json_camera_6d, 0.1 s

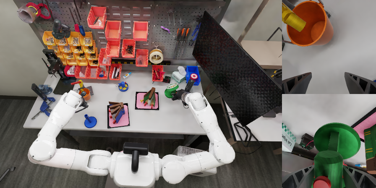R 271 -17 1203, -26 -20 94, -87 47 -14, 34. L -472 67 1184, -17 11 98, 83 55 8, 41. Camera 1198, 1 -54 -84
{"right": {"position": [0.271, -0.017, 1.203], "rotation": [0.412, 0.860, 0.300, -0.873, 0.467, -0.142], "gripper": 0.034}, "left": {"position": [-0.472, 0.067, 1.184], "rotation": [0.531, -0.828, 0.182, 0.831, 0.551, 0.082], "gripper": 0.041}}

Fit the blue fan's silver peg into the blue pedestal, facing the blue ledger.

{"right": {"position": [0.253, -0.010, 1.173], "rotation": [0.240, 0.903, 0.356, -0.932, 0.317, -0.175], "gripper": 0.000}, "left": {"position": [-0.427, 0.033, 1.213], "rotation": [0.508, -0.850, 0.142, 0.855, 0.517, 0.036], "gripper": 0.042}}
